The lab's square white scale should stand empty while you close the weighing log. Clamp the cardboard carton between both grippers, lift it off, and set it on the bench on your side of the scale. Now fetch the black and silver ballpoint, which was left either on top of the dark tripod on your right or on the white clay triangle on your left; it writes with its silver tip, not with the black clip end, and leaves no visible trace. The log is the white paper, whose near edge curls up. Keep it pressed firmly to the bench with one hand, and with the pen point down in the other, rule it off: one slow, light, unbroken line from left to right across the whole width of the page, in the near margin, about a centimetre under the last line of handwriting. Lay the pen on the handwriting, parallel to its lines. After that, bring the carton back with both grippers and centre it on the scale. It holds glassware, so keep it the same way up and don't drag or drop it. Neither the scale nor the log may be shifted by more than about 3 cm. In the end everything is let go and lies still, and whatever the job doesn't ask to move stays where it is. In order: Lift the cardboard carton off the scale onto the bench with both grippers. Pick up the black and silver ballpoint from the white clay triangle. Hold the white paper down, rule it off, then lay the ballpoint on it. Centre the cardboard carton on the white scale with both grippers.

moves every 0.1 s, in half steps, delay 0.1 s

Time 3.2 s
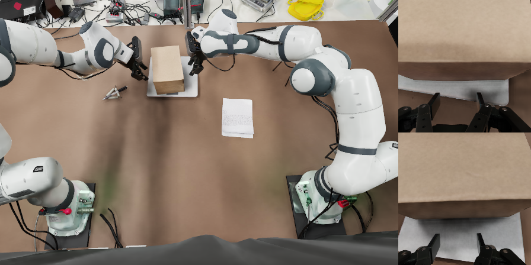C568 R490746438454589494487501599061e594646358 L435745431546589506515499401063e360620342

R492496504 L502496504
R495498504
hold
hold
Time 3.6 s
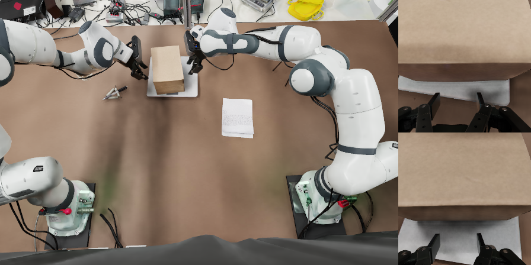C568 R489745439454588493485500599061e593647358 L435744431546588507515500401063e359620342

hold
hold
hold
hold
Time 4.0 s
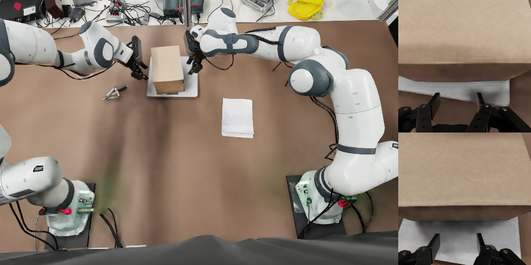C568 R489745439453588493485500599061e593647359 L435744431547588507515500401063e359620342

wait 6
R498498496 L503498500
R494498495 L507498498
R481494491 L521494498
R470492490 L533492499
R460490491 L540490502
R453490493 L545490503
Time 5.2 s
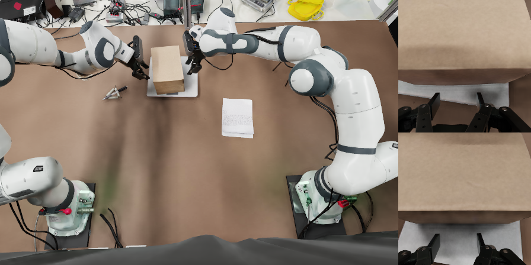C568 R487744438453588492484500599061e593647358 L437744431547588507514500401063e360620342

R451492496 L544492505
R453496500500506497500 L540494507
R460500503500508497500 L530498507
R464500506500508500500 L527498507
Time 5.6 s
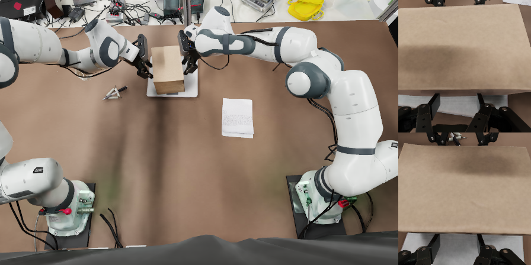C568 R482742436454588492483500599061e591649358 L443742431548588507514501401063e362620342

R458500504500506500500 L537498507
R447500501502506501500 L546496509
R444492499 L549488508
R441484496502506501500 L551480505
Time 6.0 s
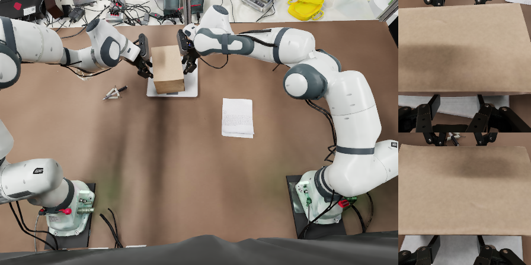C568 R482742437455589491484501599061e589651358 L443742432546588508515501401063e363620343

R441462492502504504500 L550460502
R441442489502504504500 L549440501
R443424466502504507500 L550424479
R445412443502504507500 L552410456
